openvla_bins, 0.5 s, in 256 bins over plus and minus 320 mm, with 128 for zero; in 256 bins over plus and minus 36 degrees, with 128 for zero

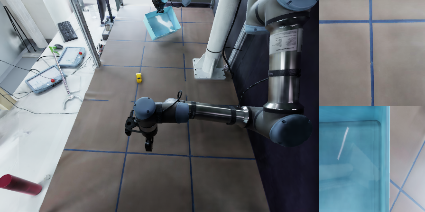R -17 -941 1643, -32 12 94, -48 -88 -4, 5. L -40 171 832, 4 54 84, 9 -84 54, 87. Camera 1012, 0 -58 -81

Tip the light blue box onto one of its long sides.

135 119 127 149 130 152 1 128 128 128 128 128 128 255
